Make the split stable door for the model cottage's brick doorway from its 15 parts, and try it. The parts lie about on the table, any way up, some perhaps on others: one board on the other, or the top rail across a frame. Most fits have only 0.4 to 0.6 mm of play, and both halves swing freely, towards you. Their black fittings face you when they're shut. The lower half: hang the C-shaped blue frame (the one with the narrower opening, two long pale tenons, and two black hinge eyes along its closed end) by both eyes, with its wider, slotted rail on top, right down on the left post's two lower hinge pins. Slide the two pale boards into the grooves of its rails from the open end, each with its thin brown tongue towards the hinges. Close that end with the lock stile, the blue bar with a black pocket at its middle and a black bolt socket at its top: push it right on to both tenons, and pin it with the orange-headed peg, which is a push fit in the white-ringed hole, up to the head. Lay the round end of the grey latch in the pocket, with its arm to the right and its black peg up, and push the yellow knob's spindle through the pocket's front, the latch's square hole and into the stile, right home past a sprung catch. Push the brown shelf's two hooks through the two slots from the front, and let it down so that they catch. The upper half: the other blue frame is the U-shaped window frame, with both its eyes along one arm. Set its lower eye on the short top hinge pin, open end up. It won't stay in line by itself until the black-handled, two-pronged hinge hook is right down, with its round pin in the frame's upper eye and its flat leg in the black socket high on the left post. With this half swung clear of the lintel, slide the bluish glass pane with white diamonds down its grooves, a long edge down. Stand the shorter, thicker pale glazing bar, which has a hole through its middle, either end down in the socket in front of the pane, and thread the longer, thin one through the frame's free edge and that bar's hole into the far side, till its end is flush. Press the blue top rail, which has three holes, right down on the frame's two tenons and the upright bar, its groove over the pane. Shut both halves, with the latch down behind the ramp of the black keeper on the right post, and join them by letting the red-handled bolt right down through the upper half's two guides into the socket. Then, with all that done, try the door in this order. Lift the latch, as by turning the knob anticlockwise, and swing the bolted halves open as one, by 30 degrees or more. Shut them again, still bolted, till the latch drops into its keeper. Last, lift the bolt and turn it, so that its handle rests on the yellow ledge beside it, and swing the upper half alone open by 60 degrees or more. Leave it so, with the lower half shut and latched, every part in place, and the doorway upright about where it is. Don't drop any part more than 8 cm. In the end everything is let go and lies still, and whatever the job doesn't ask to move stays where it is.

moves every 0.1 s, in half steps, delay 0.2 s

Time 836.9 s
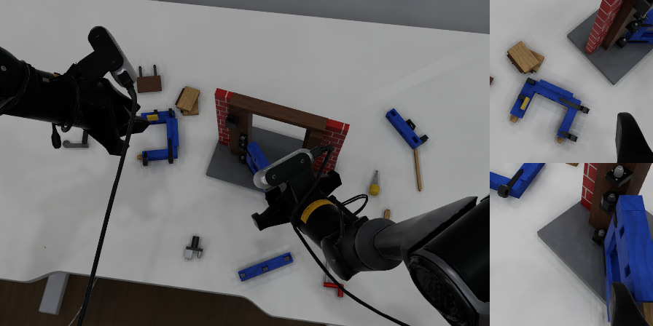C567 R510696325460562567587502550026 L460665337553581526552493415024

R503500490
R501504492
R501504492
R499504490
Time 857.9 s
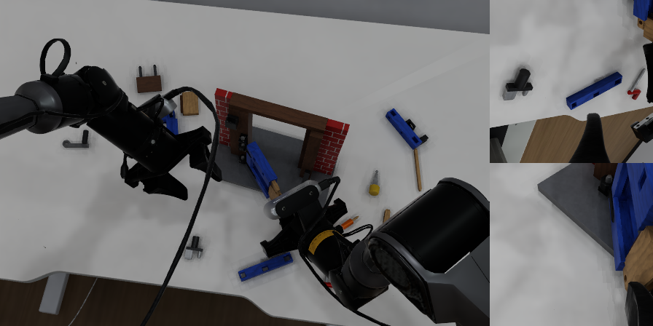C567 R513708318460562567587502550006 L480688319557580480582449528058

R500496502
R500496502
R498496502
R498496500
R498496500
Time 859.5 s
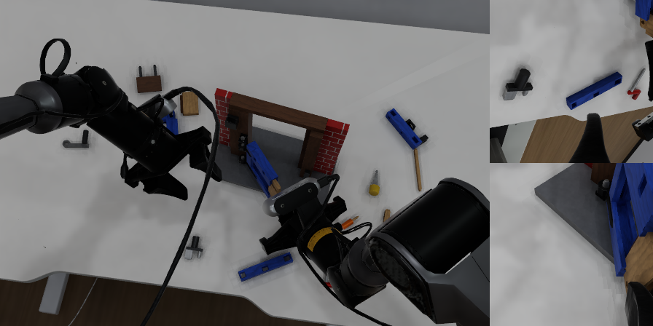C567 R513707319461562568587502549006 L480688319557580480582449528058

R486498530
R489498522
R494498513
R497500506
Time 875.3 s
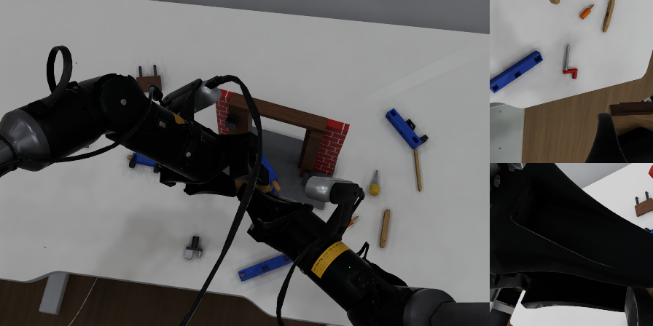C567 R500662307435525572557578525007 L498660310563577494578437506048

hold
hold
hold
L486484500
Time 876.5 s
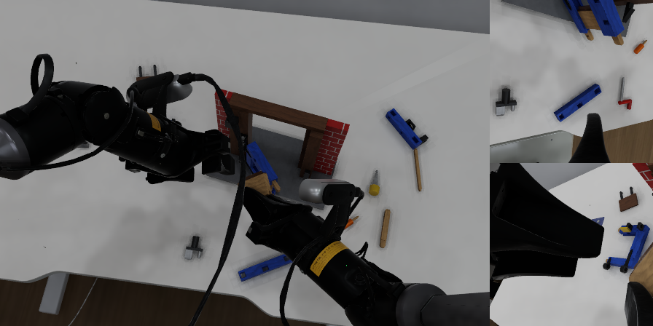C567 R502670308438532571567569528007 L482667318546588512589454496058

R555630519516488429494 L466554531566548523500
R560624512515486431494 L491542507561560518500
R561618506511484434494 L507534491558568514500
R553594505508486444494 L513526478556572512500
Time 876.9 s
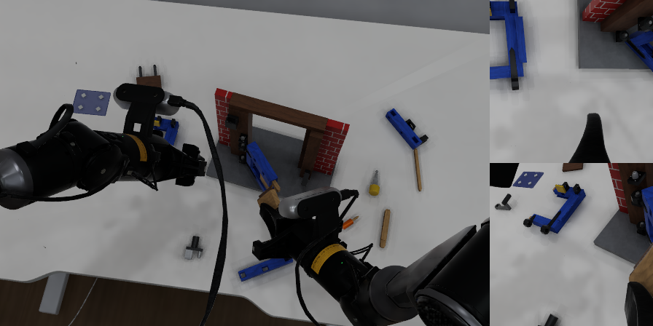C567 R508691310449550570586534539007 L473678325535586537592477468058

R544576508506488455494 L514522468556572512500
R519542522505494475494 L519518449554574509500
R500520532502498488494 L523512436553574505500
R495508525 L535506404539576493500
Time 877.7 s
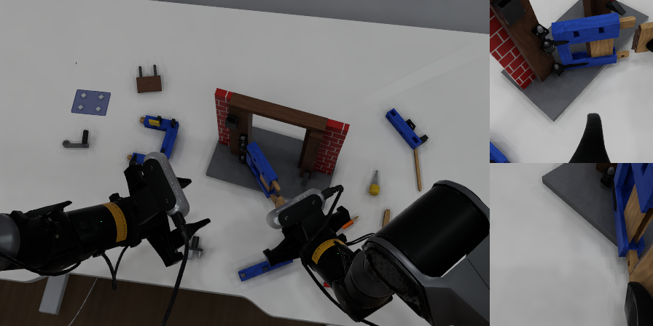C567 R514708315460562568587502550007 L481682306570561537536515408058

R508506499 L507502451497520494500
R506506499 L501506476496508499500
R506504499 L498506484
R504502499 L496506486
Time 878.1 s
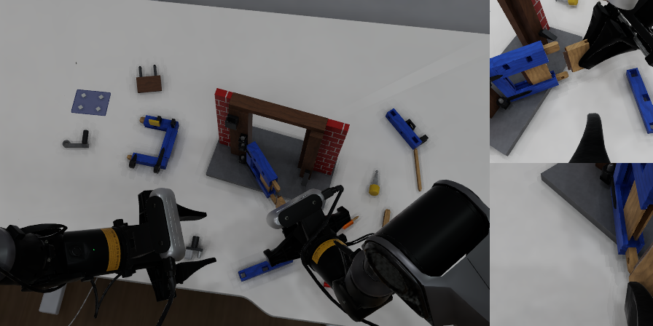C567 R514708315460562567587502550007 L484681297577557527522515404058

L496506486
L497506490
L497504494
L499502496
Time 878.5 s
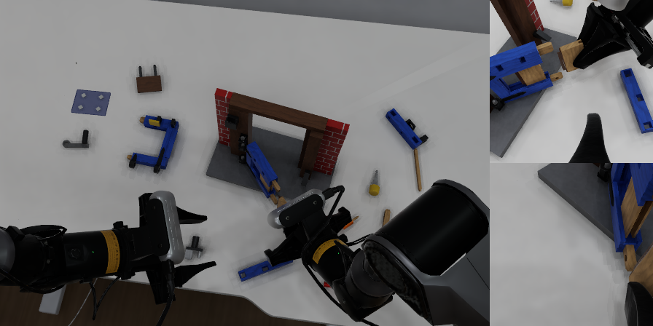C567 R515708315461562568587502549007 L484682296578558525521513403058

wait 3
R497500505
R496500513
R493498519502502500494
R489498522
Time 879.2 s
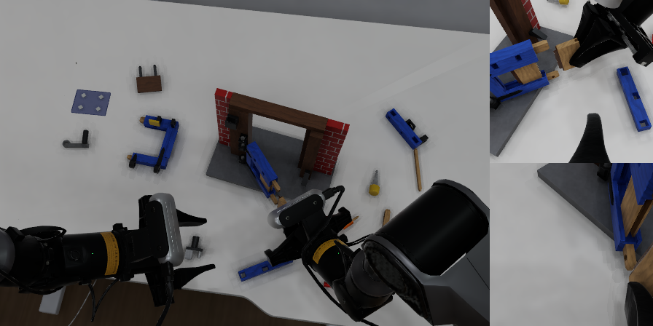C567 R515709315461563567587502549007 L484682295578558524521513403058

R487498522
R487498522
R490498517
R494498513
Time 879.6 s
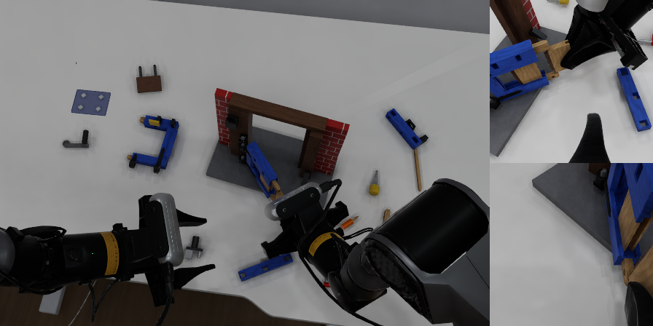C567 R513709318462562568588502547007 L484682295578558524521513403058

R493498511
R491498509
R491498509
R491496509
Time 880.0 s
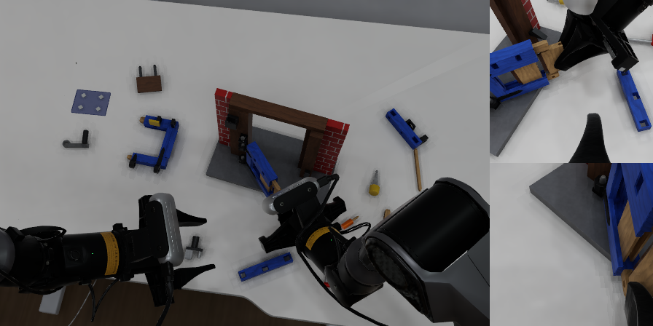C567 R513709320462563568588502547007 L484682295578558524521513403058

R491496509
R491496511
R491496509
R493496507
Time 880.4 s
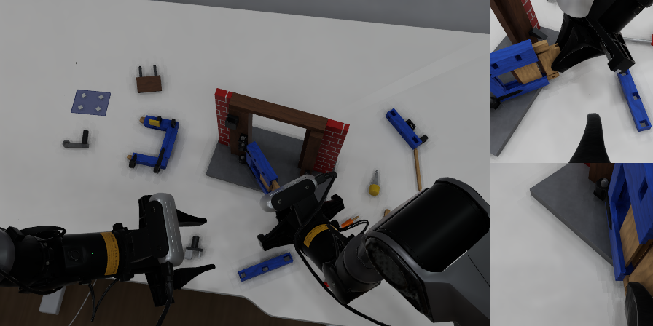C567 R512709320462563568588502547007 L484682295578558524521513403058

R495496505
R497498505
R495498505
R497498505
R496498503
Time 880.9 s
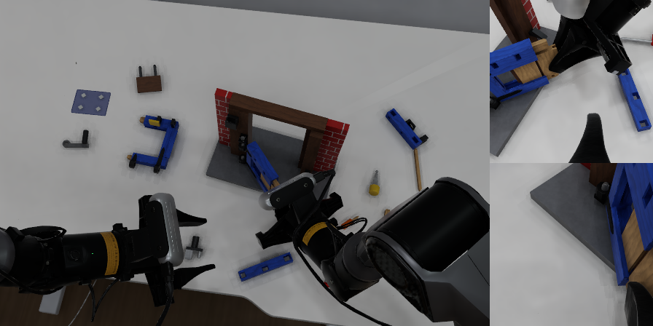C567 R512708321462563568588502547007 L484682295578558524521513403058

hold
hold
R495496509502496502494
R490496517502492502494
R492496515502492502494
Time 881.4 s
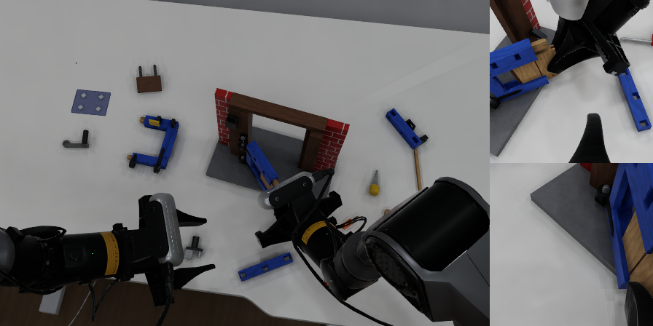C567 R512708322462562568588501548007 L484682295578558524521513403058

R493496509502494502494
R494496503
R494496501
R496498501
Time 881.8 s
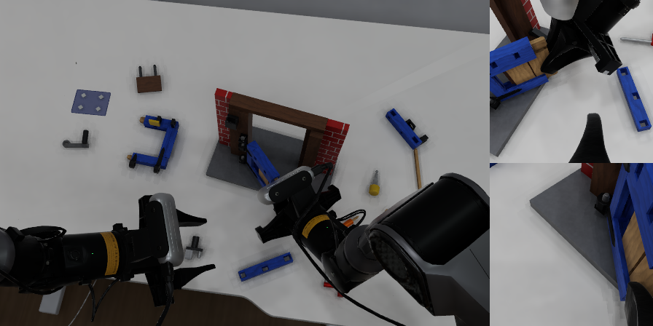C567 R511708324460562568587501550007 L484682295578558524521513403058

R494496501
R496496501
R498498500
R498498500
hold
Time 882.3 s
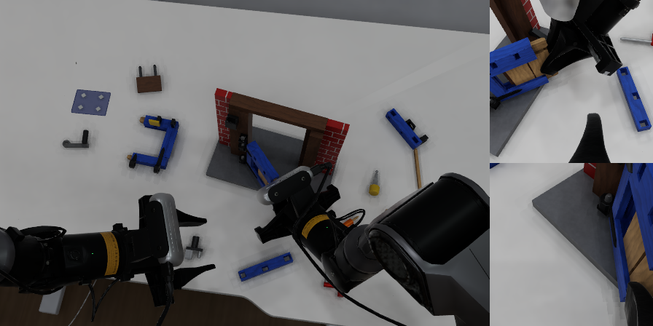C567 R511708324459562567586501551007 L484682295578558524521513403058

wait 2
R498498502500500500514
R498498502500500500512
R500498500500500500508
hold
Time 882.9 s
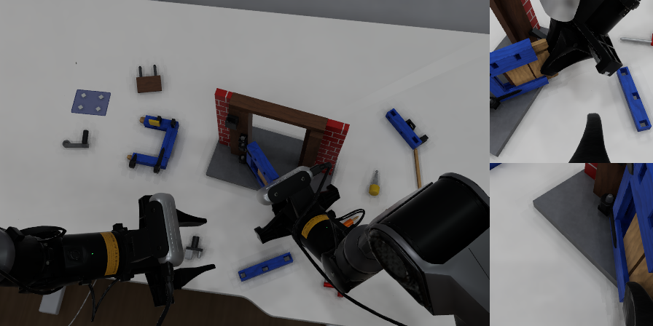C567 R510708324459561568586501551018 L484682295578558524521513403058

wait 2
R508490487
R517480473
R523476462
R524476458
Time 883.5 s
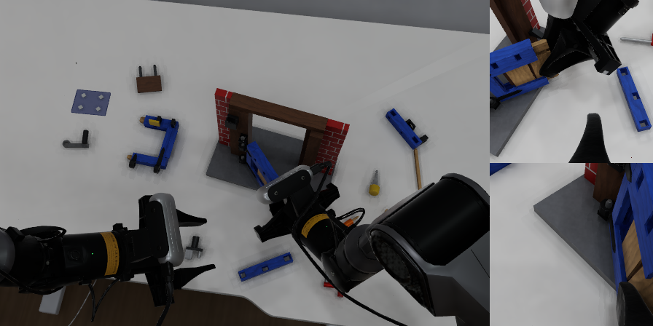C567 R511706323459561568586501551018 L484682295578558524521513403058

R516486470
R510492483
R505498491
R503502494
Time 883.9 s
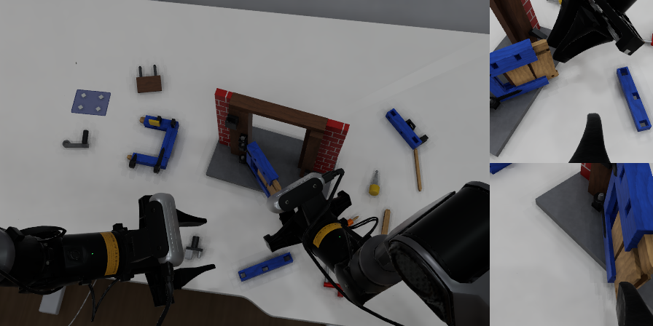C567 R514703319459561568586501551018 L484682295578558524521513403058

R503502494
R503502492
R503502494
R501502496
hold
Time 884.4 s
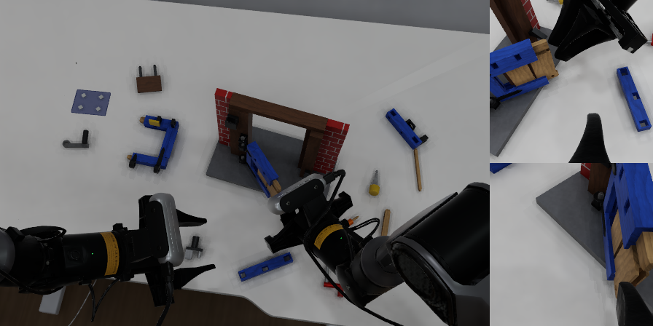C567 R514703318459561568586501551018 L484682295578558524521513403058

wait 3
R538502513490524503500
R574506524483546506500
R604512524473566512500
R620518518467574513500
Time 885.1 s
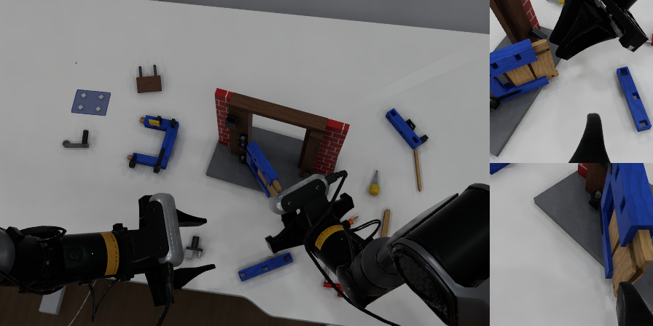C567 R516702319462562569589503546018 L484682295578558524521513403058

R622518507468578515500
R621520499468578517500
R624524491469580512519
R627526484469580510519
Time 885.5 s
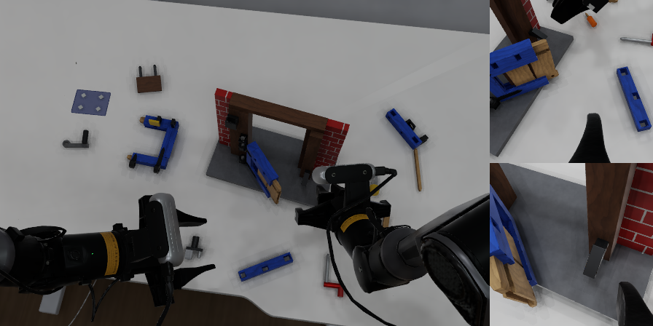C567 R536703323489571570599515501018 L484682295578558524521513403058

R620532475467580507509
R609534473467578507500
R577532475468574519500
R556530478474572528500
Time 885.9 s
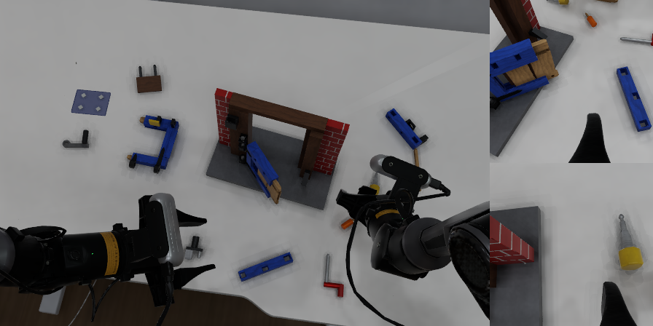C567 R557708319516581556587515453036 L484682295578558524521513403058

R527526490481570541500
R508524503488568546500
R497518519495566551500
R490514528498566555500
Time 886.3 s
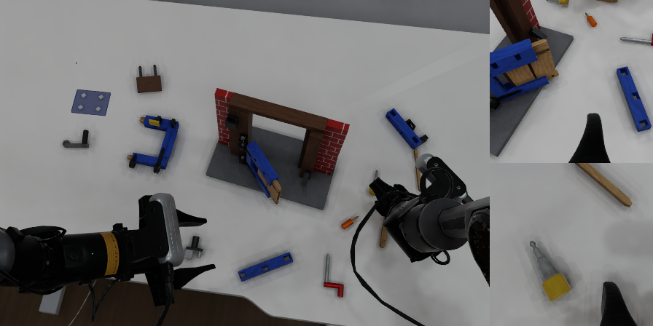C567 R565711317522589540561520423036 L484682295578558524521513403058

R487506536502564556500
R486502542504564558500
R488496548506564560500
R489492554506564560500
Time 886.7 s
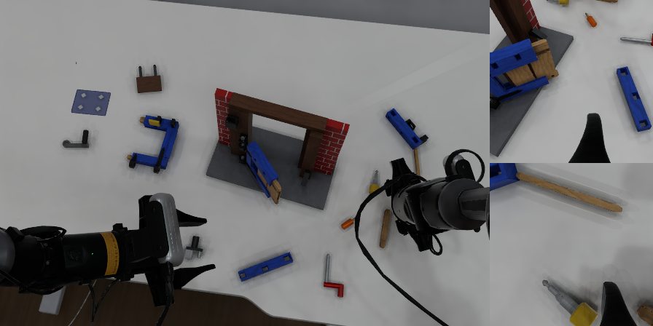C567 R565712321509593534516533407036 L484682295578558524521513403058

R493490564506562560500
R492488572506562560500
R495486583507560562500
R499484591507558562500
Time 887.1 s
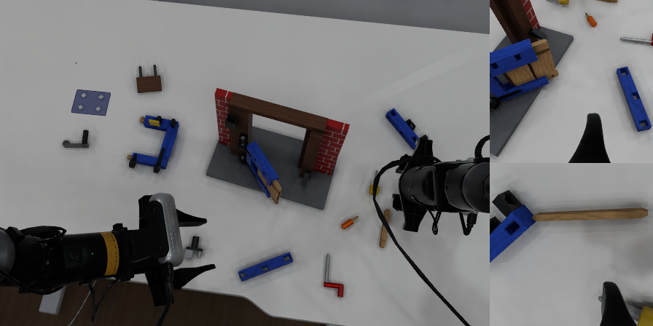C567 R565711329497593537475535410036 L484682295578558524521513403058

R505480596507554564500
R512478599509554565500
R517474597509550563500
R519472596511546561500
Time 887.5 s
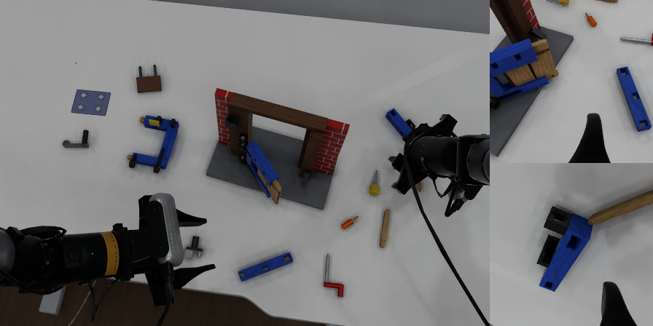C567 R567709343483587546436525428036 L484682295578558524521513403058

R505492576508530543500
R490512558506514525500
R485516534504504514500
R484508518503498510500
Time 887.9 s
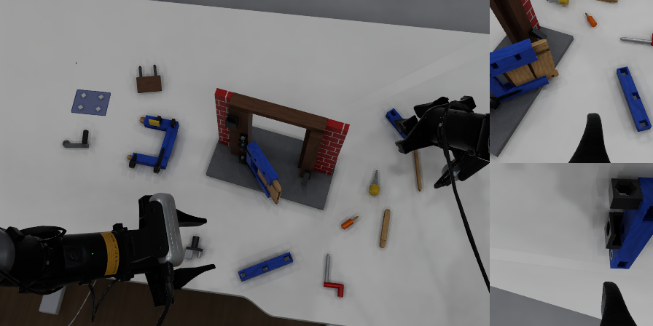C567 R570707357473579555415508447036 L484682295578558524521513403058

R488500512503496508500
R487496510503496506500
R489494510503496506500
R489496508503496506500
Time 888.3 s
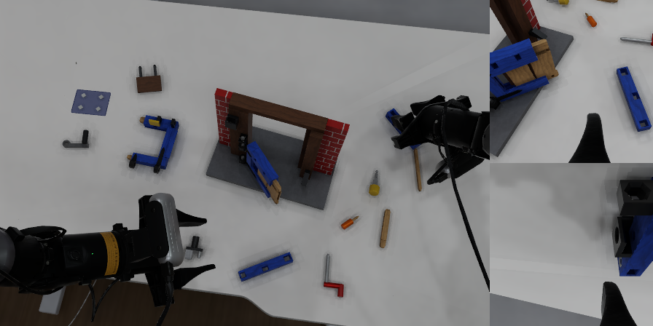C567 R570709359473578556414506449036 L484682295578558524521513403058

R491496505503496504500
R494498503
hold
hold
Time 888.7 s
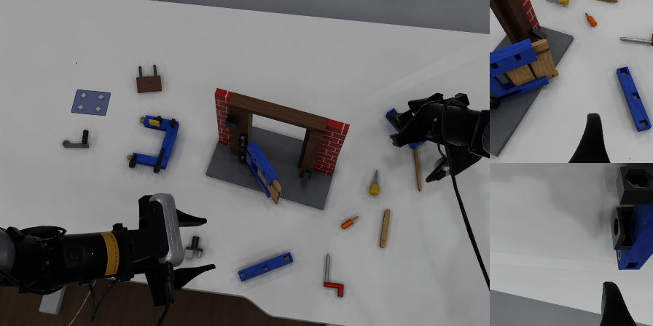C567 R569709360470577556414505448036 L484682295578558524521513403058

hold
hold
R499514504
R495526511
R490534517
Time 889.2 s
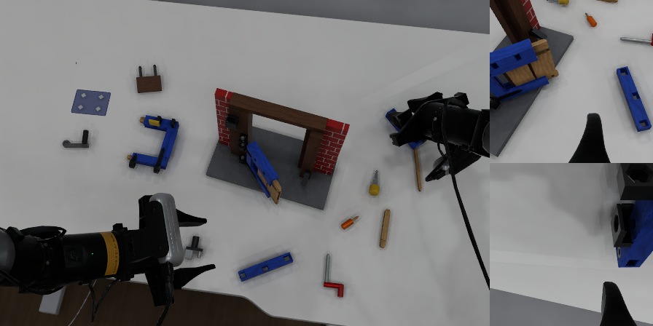C567 R568709360470577556415505448036 L484682295578558524521513403058

R487534522
R489526524
R493522521
R498512514
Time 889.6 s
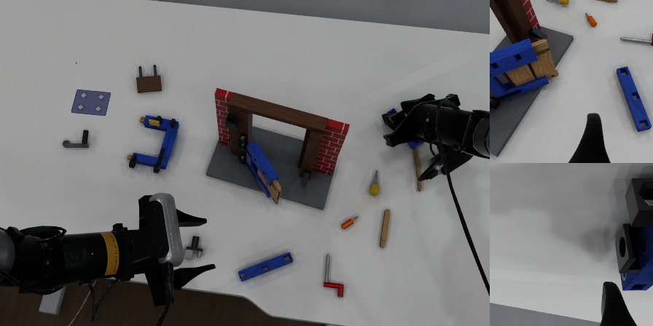C567 R567714362469577556415504447036 L484682295578558524521513403058

R501506506
R505502503500504498471
R504502501500504498471
R506502501500504498485
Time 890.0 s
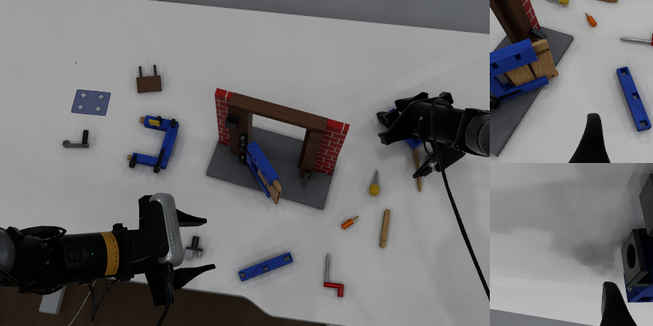C567 R565716364468577556416504447023 L484682295578558524521513403058

R506502501500504498492
R504502501500502498492
R504502499500502498492
hold
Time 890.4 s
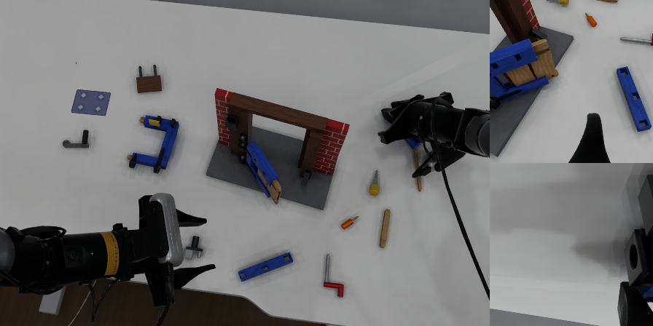C567 R565716365469577556415504448016 L484682295578558524521513403058

hold
hold
hold
hold
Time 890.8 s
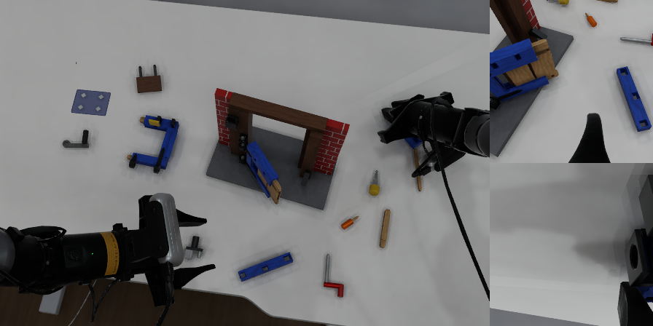C567 R566716365470577557415505448016 L484682295578558524521513403058

hold
R502478498
R500456498
R485462462494486483490
R467476426487470467490
R461494394487454451490
R458502385488446443490
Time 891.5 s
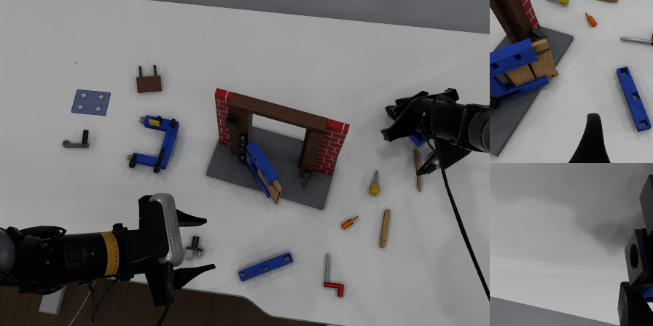C567 R566712362473579554416508446016 L484682295578558524521513403058

R468496387494440440490
R477488394500438439490
R488482399502436441490
R492480400504436441490
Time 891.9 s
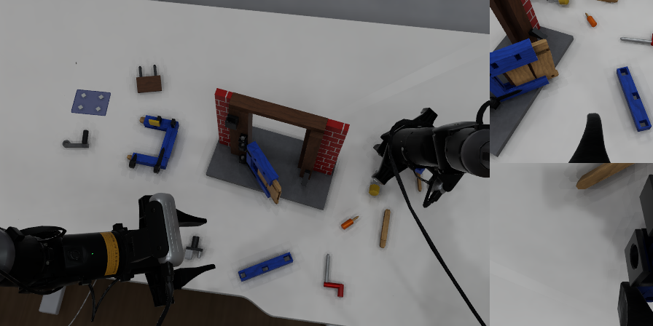C567 R559711341486590541446528420016 L484682295578558524521513403058

R498478401502434443490
R505476402502434443490
R511474406502432443490
R516472409502432443490
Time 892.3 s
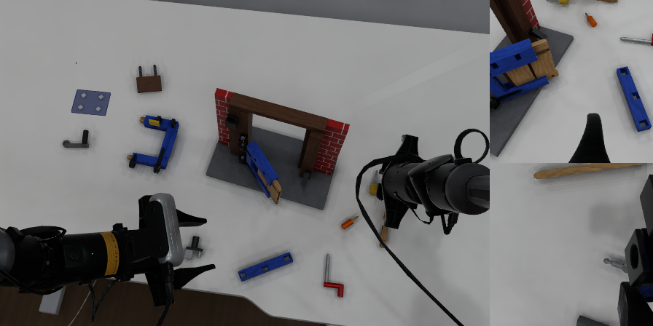C567 R558707324500592539488539409016 L484682295578558524521513403058

R518476425504434445490
R520480439505434447490
R512490472507434447490
R504498497507430447490
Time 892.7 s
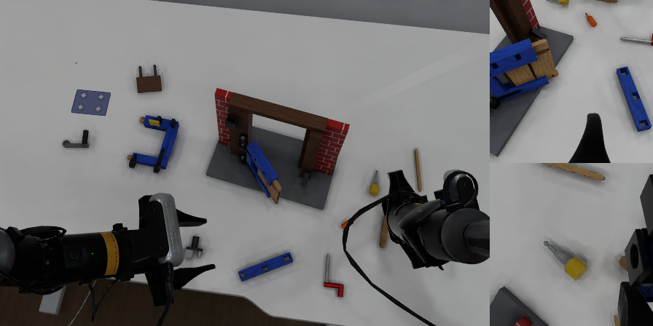C567 R561704312512590542529537412016 L484682295578558524521513403058

R489504522511428450490
R478512531512426452490
R459516536514424456490
R443516538515424460490
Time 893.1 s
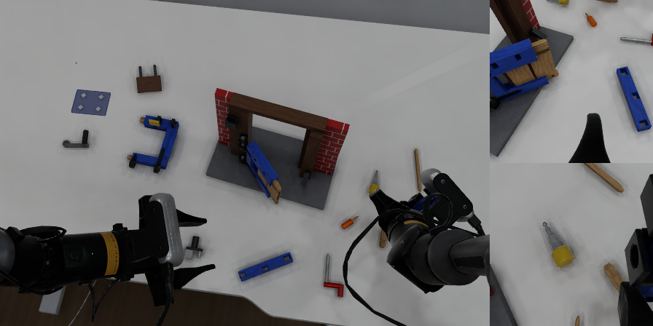C567 R560704312519582554573525436016 L484682295578558524521513403058

R422518535518422467490
R408516533520420471490
R389516528521416479490
R375516519522414485490
